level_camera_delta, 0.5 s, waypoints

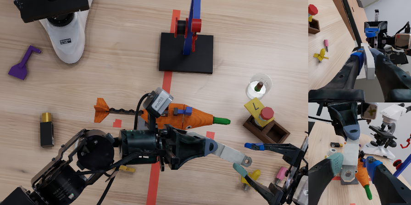R 154 686 128, -91 -5 41, 40 -35 85, 35. L 98 677 148, 98 17 7, 18 -87 -46, 6. Camera 910, 0 95 32, 100 0 0

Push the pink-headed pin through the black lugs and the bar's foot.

R527512489501490486501 L490491512510511510494
